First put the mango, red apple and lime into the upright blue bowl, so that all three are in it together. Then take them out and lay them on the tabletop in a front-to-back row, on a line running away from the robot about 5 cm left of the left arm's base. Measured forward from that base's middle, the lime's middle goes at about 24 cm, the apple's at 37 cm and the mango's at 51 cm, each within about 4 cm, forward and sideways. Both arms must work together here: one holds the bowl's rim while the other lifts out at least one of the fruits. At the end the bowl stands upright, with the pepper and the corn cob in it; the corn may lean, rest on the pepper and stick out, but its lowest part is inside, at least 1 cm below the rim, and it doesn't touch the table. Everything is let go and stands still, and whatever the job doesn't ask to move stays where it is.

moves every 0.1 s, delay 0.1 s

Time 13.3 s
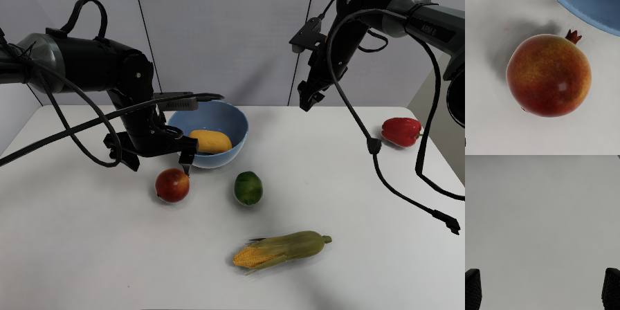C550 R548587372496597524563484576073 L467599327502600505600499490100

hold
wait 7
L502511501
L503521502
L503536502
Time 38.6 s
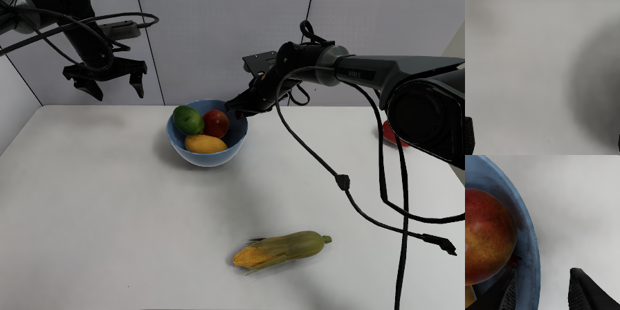C550 R509604376463585539586515549031 L436588373502597523600496508089

R492502504 L541495492504464491494
R493500502 L541495491504463491500
R494500502 L541495491504463490500
R494500501501500501469 L541495491504463490500
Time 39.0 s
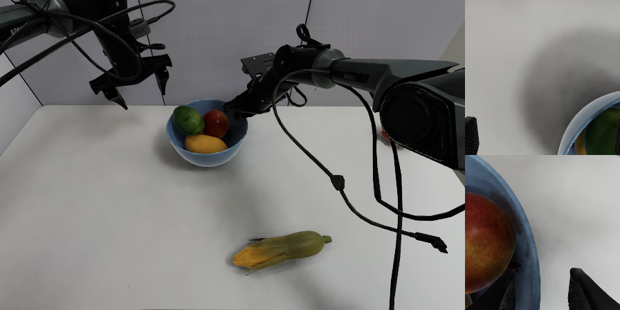C550 R508605377463584539586515549031 L452587369499597525585488551083

R494500501501500501469 L541495491505463490500
R495500501500500500485 L542496490504470491500
R498501501 L543498489503476492500
L535499490501487496500
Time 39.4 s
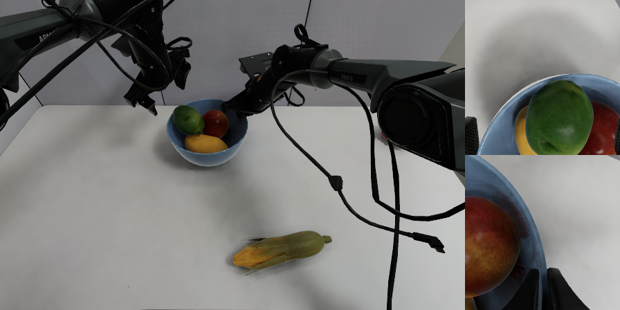C550 R506605378462584540586515550004 L466586367498595530558477578083

L527500492500494498500
L514500495
L505500497
hold
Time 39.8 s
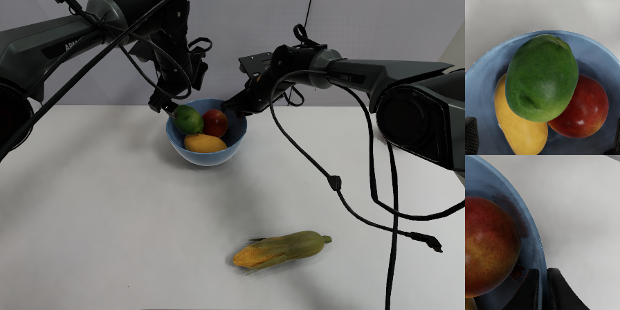C550 R506605378462584540586515549004 L475586365498595531551475582083

hold
hold
L500510502
L499520506498500502500
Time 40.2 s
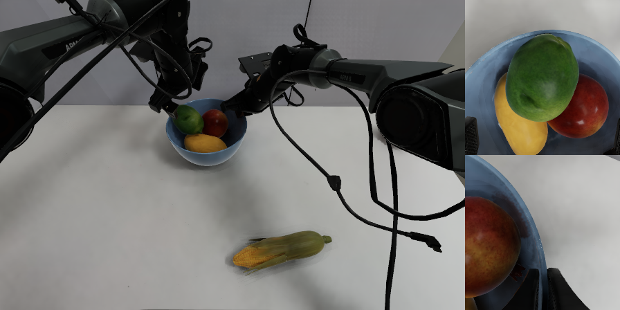C550 R506605378462584539586516549004 L475586364498595530550475583083

L499534510497500502500
L498544513496500502500
L498541514
L498535514
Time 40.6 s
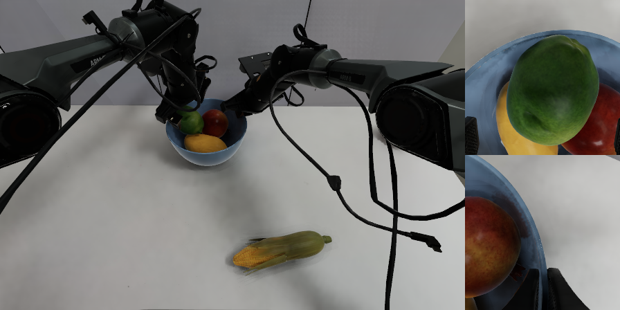C550 R506605378462584539586516549004 L475597366495597526551481584083

L499522512
L500514509
L499508506
L499505504
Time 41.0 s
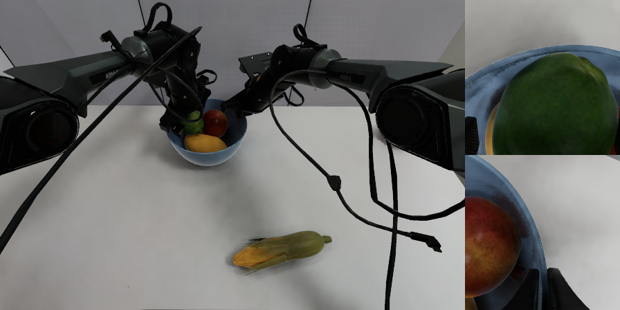C550 R506605378462584539586516549004 L474605369495597525551481584083

L499504503
L499503502
L499503502501501500462
L499503502501501500462
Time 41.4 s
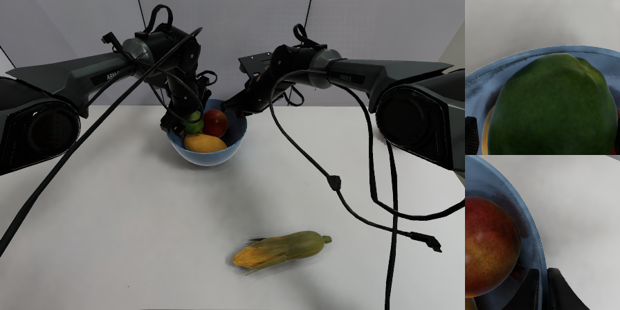C550 R506605378462584539586516549004 L475605369495596526551480584076

L499502502501501500478
L499502501500500500479
L499502501500500500479
L499501501500500500479
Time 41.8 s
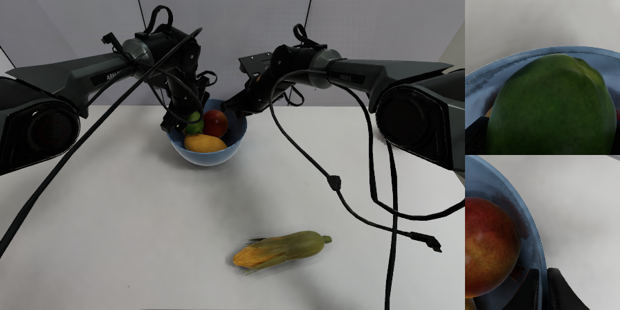C550 R506605378462584539586516549004 L475606369495596526551480584068

L499493499
L499484498
L498468495501501499490
L497452493
L482452477499500498490
L467460462495500498490
L453482450490500497490
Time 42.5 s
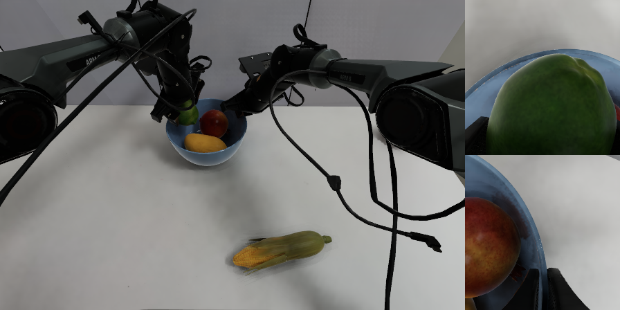C550 R506605378462584539586516549004 L471594366495596526552480583068

L448499448488502496490
L448511447487502494490
L449515448488502492490
L450516449489501491490
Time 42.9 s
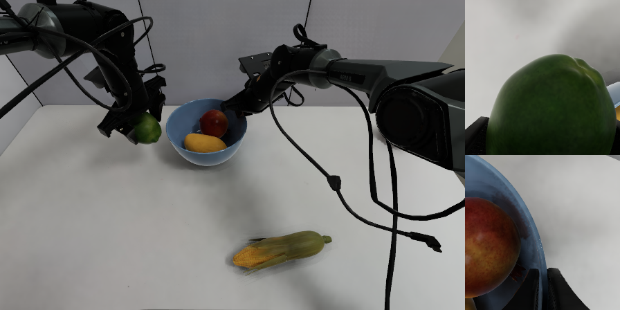C550 R506605378462584539586516549004 L452595348498599512552491585068

L451517450489500490490
L451517450490498489490
L451518450491496488490
L450517451492492488490
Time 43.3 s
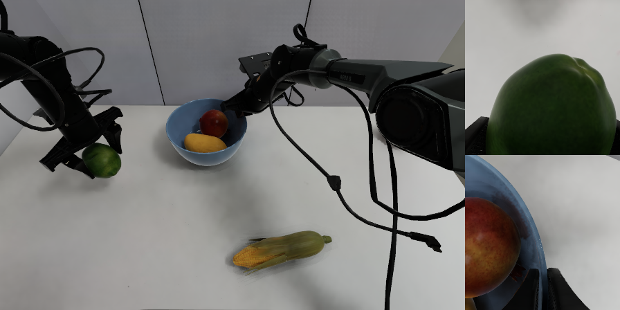C550 R506605378462584539586516549004 L433602329509600498549498587068

L450517451494489488490
L454514456496486491490
L459511460499484493490
L470506472500486496490
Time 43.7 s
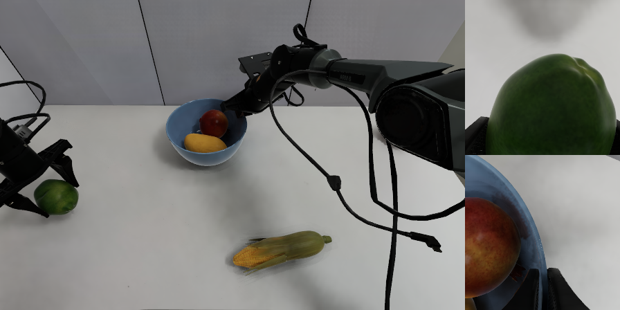C550 R506605378462584539586516549004 L414608312521598492536500593068

L480502481501489497490
L491499492502494498490
L499497498502497498490
L503497502
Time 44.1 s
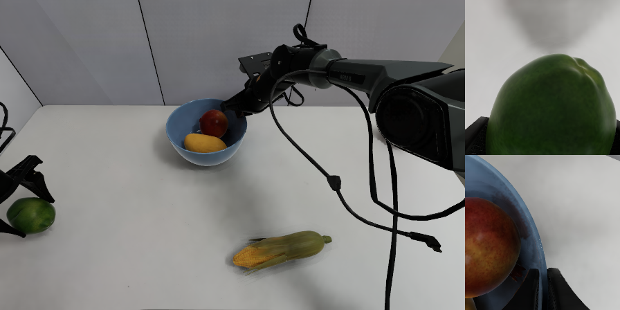C550 R506605378462584539586516549004 L407610305523597494526499597068

L503497502
L503497502
L504497502
L503497502
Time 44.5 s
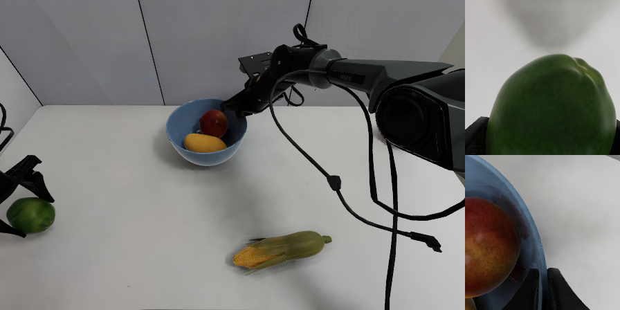C550 R506605378462584539586516549004 L407610306524597495525498597068

L502498502
hold
hold
hold
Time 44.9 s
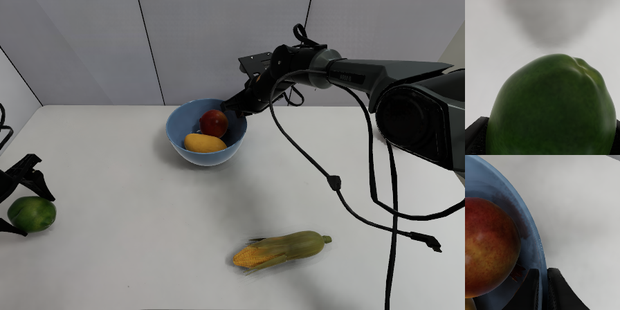C550 R506605378462584539586516549004 L408609306524597496524498597068

R500500500500500500521 L503508500
R500500500500500500521 L505517499
R500499500500501501513 L505526499
R500497501 L503531499
R500497502 L501527499
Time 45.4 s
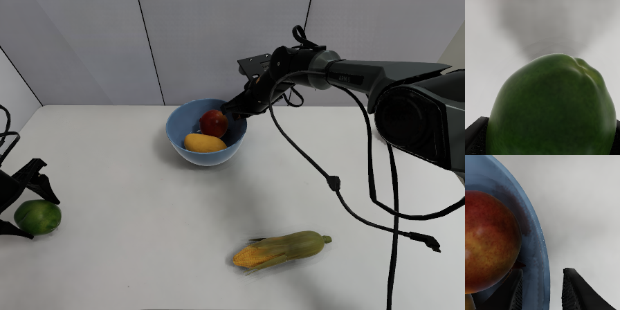C550 R506606377463585538585515550023 L409613306525597497524497597068

R500496502 L501521499
R503489499 L501513499
R506482496 L502509498
R515472491501502501505 L502506497498501500518
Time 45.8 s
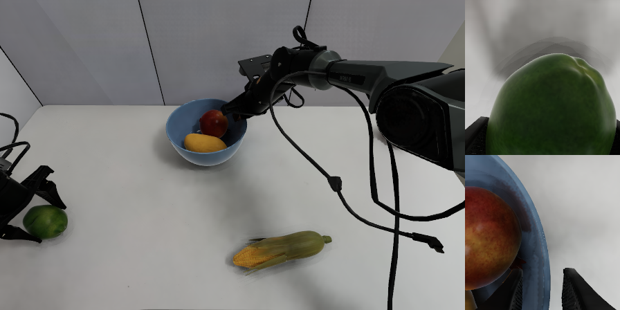C550 R506606376463585538585515550023 L408619307524597498523497597068

R523464487500503501505 L502505497498501500518
R542469487496512503517 L502504497498500500513
R560478489493520504515 L501504497
R570490493488529507519 L500503497
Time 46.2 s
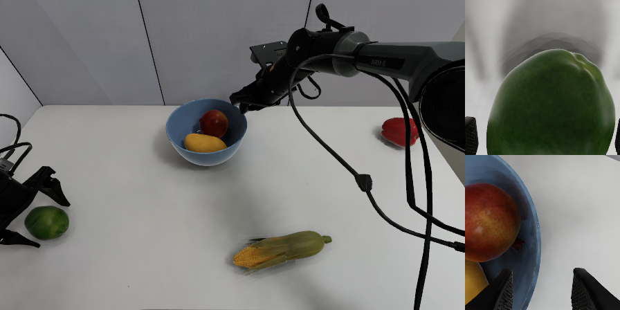C550 R514595373464584540588517545038 L409620306525597497524497597084

R572497494485534509513 L500503498
R568500495484537511518 L498493498
R564502495483539512512 L496484499
R562502495483539512517 L492468501
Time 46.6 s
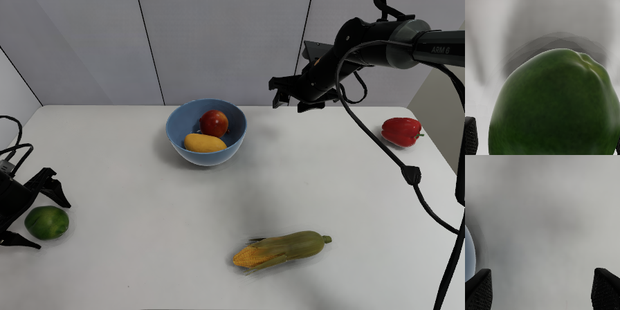C550 R537593371471587540595530505062 L409620306525597496524498597084

R561503495484540512512 L489455503
R562503495484540512517 L504451514502510501500
R562504495485541512512 L522453524504520502500
R562503495485541511517 L539463532507530503500
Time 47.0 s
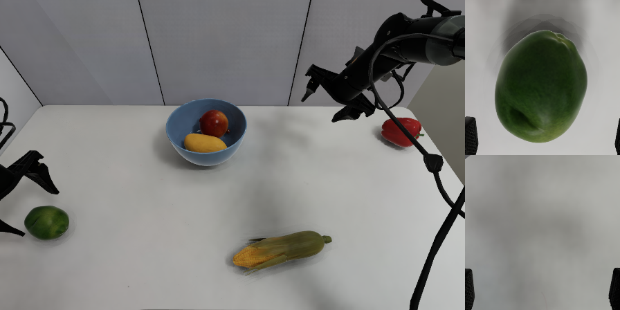C550 R557595370476590536581539456084 L408608309523597496530497595084

R561502497486541511512 L547471535509535503500
R560502498487541511506 L550478536511538504500
R561505497487541511500 L550482536512540505500
R561506497487542511500 L550486536513540505505
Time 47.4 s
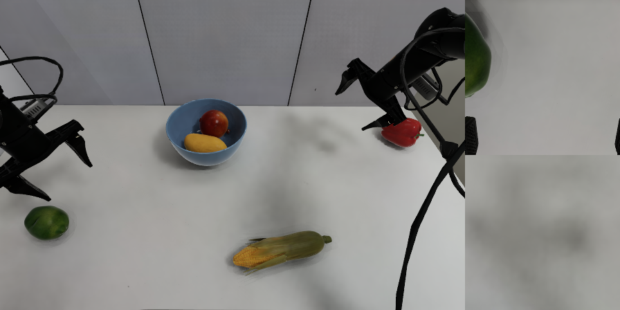C550 R577595370481593532546537419098 L424599321519598499564489576084

R561506496487542511500 L550487538514539505505
R564505496488541511500 L552487540515538505500
R567504495489539510500 L553487543516537505500
R566504494492533508500 L554487544517536506500
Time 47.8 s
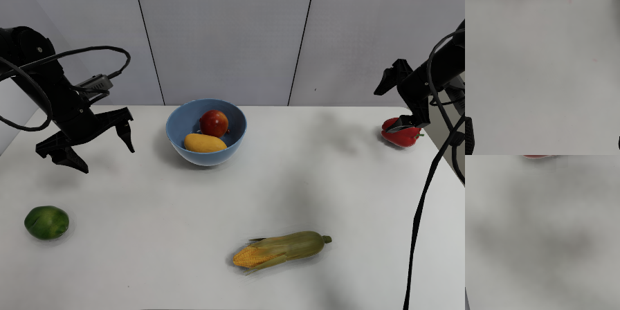C550 R598597370485595529499529404098 L442596333515599504591485539089

R563503493493527506500 L555487545517535506500
R549502494496518503500 L556486546517534506500
R536502494497512502500 L556485546518533506500
R520501495498506501500 L558483547516530506500
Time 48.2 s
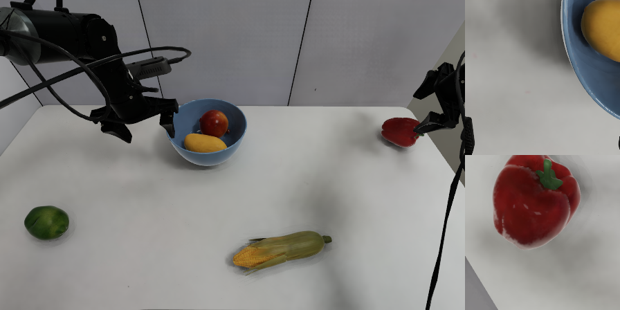C550 R617598368487595528470523408098 L461594347513598516599487499089

R509501497498502501500 L559482547515527505500
R504501497 L551482540510520504500
R503501497 L542484532506514503500
R503501497 L526488521503508502500
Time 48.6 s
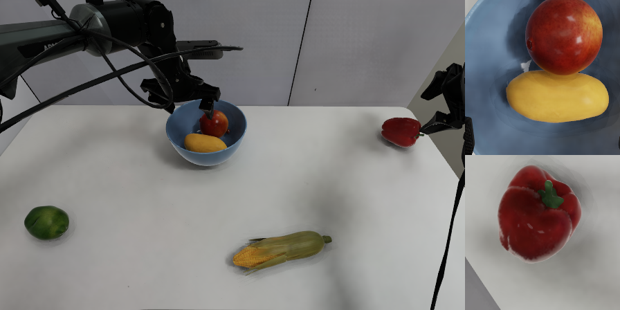C550 R620598368488595528467522408098 L481590363515595526595493469089

R503501497 L515490513501504502500
R503501498 L506492506
R502501499 L501493502
L499494500
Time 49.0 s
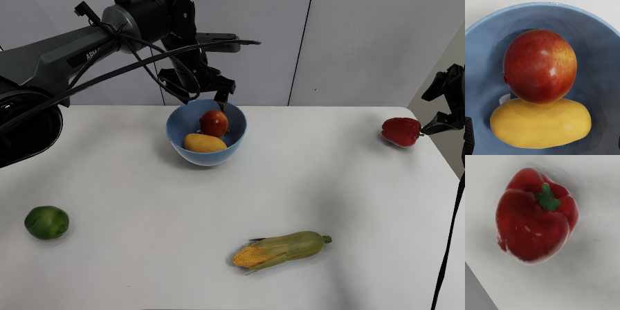C550 R620598368487595527466521408098 L487589367515595526593495465089

L499494501
L499494501
L499493501
L499494501
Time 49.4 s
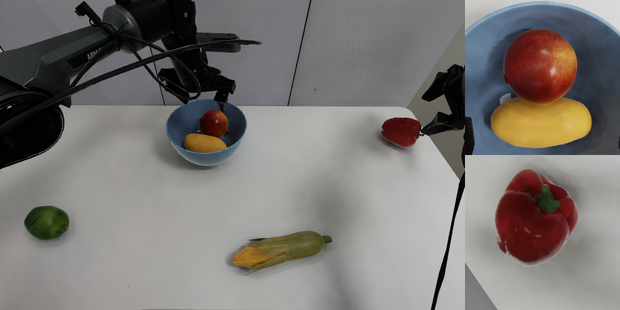C550 R620598368487596527466521408098 L486589367515595526593495465089

L499496500
L500497500
L500497500
L500498500
L500498500
L500498500
L500498500
hold
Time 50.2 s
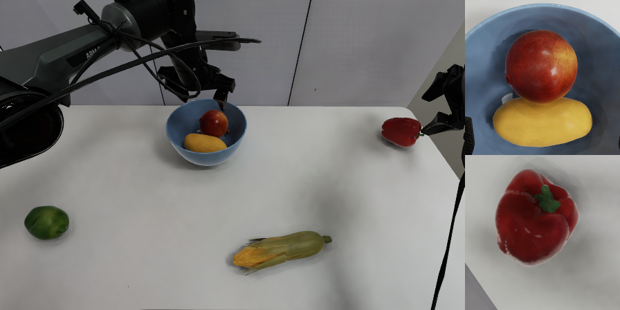C550 R620598368487596527467521408098 L486588367515595526593496464089

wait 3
L501510503
L503519506
L505536512501499500500
L506551516
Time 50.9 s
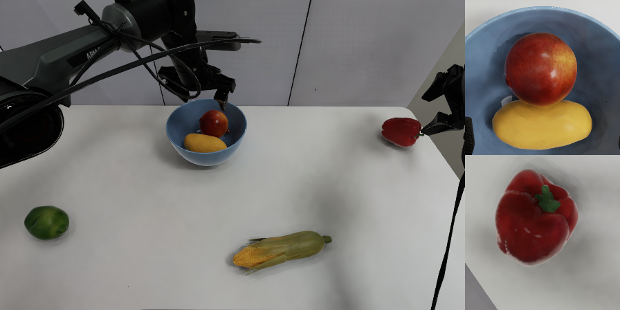C550 R620598368487596527467521408098 L487588368515595527593496464089

L507557517
L506555516
L504545514
L504535514
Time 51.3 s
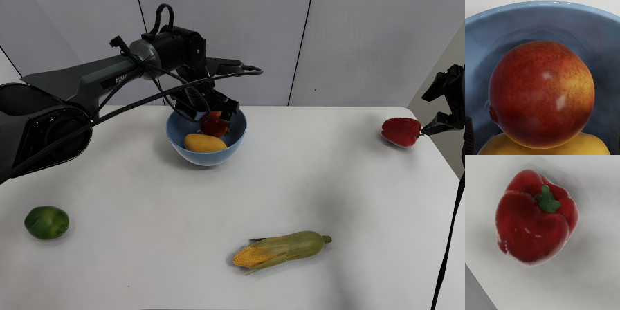C550 R620598368487596527467521408098 L489607372514596526593496464089

L503522512
L501515511
L500509508
L499506507
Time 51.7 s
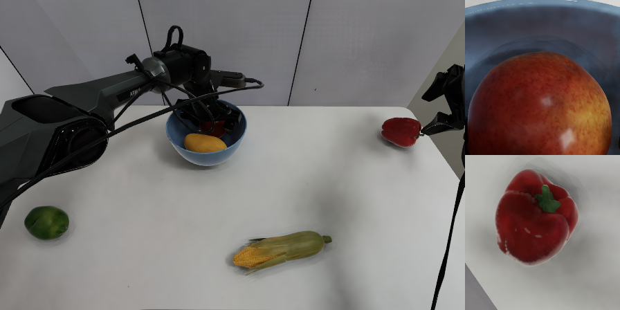C550 R620598368487596527467521408098 L490614374514596526593496464089

L498504506
L498504505
L498504505501498500469
L498504505501498500469
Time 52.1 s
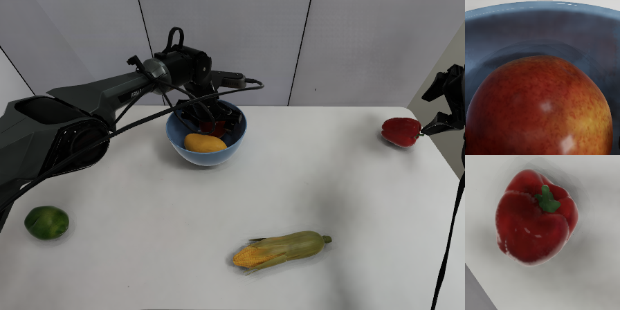C550 R620598368487596527467521408098 L490614374514595526593496464089

L499504504501498500482
L499503502501499500484
L500502502500499500484
L500502500500500500484
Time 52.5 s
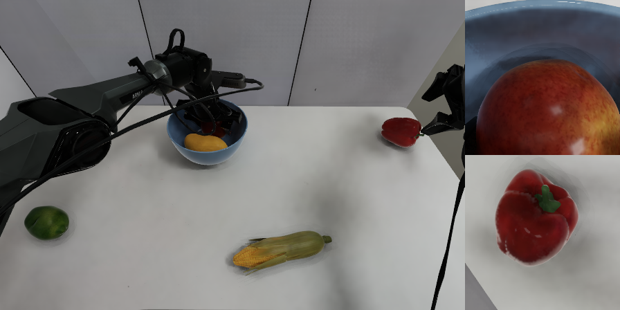C550 R620598368487596527467521408098 L490615375514595528593497464074

L499494498
L498486496
L497470493
L496456491
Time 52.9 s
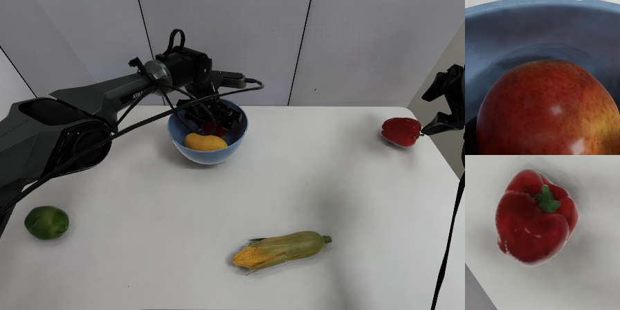C550 R620598368487596527467521408098 L490614375514595528593497465074

L487443487498499501490
L480434484497498501490
L462441478495495502490
L447452474494493502490
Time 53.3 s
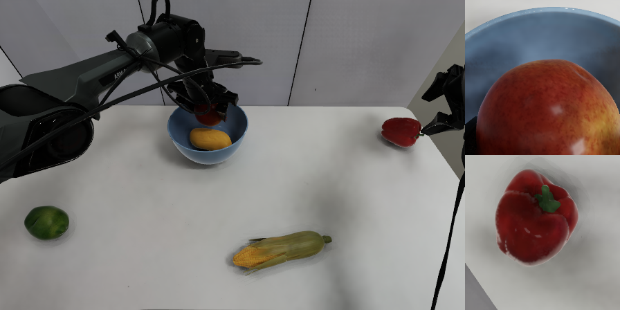C550 R620598368487596527467521408098 L486598372512596527594497466074

L435473470492490503490
L430489468491489503490
L430502467490488503490
L432508469491487502490
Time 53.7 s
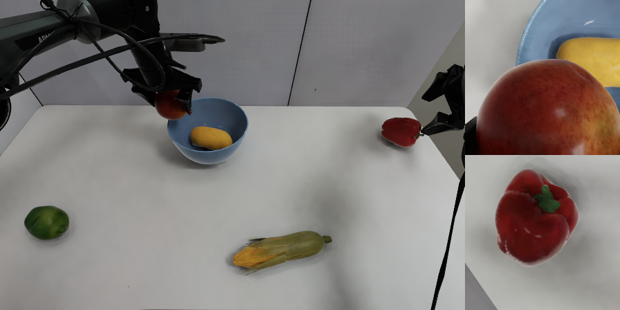C550 R620598368487596527467521408098 L464589363506598520597499478074

L435512470492486501490
L436515471492486500490
L437518472492485499490
L437520472492484499490
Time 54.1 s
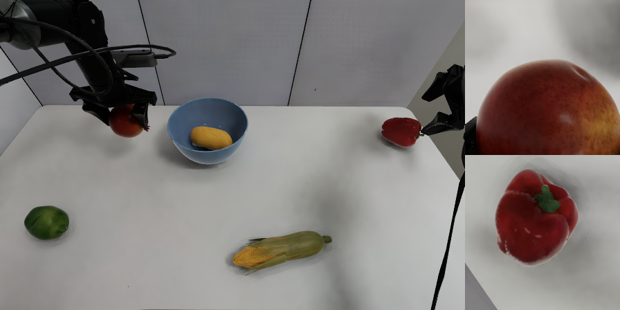C550 R620598368487596527467521408098 L444593355500599511600501492074

L438522472493483499490
L439524472494483499490
L446522475496484498490
L452520478498485498490
